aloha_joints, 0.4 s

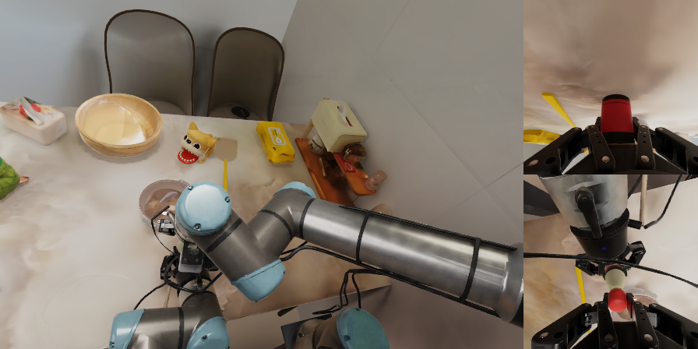R joints 129 -97 129 -135 -106 49, 302 -103 153, 34 -8 -94, 21 98 -1, 33. L joints -5 -61 119 -141 -35 -98, 308 -105 45, 82 0 -57, 0 100 -1, 52. Camera -3 1 773, 57 -40 -72, -25 -92 31
[-0.087, -1.065, 2.072, -2.462, -0.615, -1.719, 0.59, 2.243, -1.697, 2.254, -2.355, -1.845, 0.853, 0.38]

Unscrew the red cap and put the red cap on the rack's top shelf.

[-0.089, -1.067, 2.073, -2.458, -0.621, -1.719, 0.14, 2.209, -1.779, 2.251, -2.341, -1.785, 0.609, 0.00]
